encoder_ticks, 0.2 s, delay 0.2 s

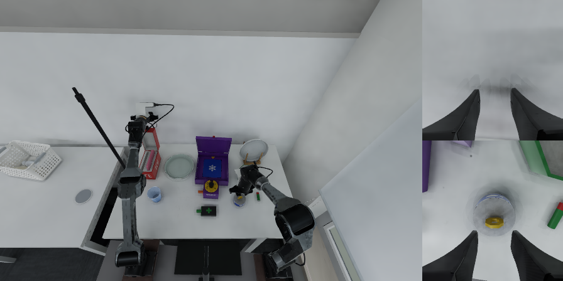R joints 23 97 -65 2 62 7, 282 -175 93, 0 0 -100, 24 -97 0, 36. L joints 5 140 -153 -1 41 -1, 674 363 289, 90 11 -42, 12 -99 -2, 33. Camera -96 -5 934, 66 -1 -75, 1 -100 2
2308,3149,1309,2066,2749,2124,36,2101,3638,311,2037,2516,2040,33

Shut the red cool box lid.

2308,3149,1309,2066,2749,2124,37,2101,3640,313,2038,2518,2039,34
